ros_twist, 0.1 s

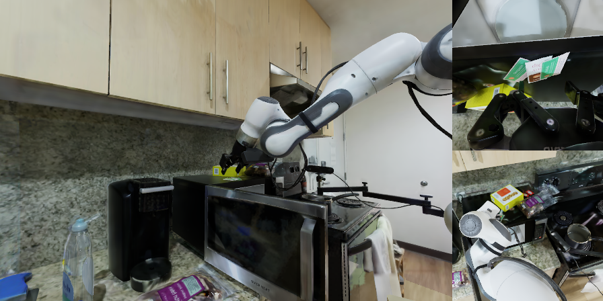R 678 -161 290, 58 -35 -73, 48 88 -4, 71. Camera 327 539 353, 47 -88 4, -88 -47 0

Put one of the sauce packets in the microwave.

twist: {linear: {x: 0.003, y: -0.008, z: -0.073}, angular: {x: 0.01, y: -0.06, z: 0.17}}
gripper: {position: 0.071}
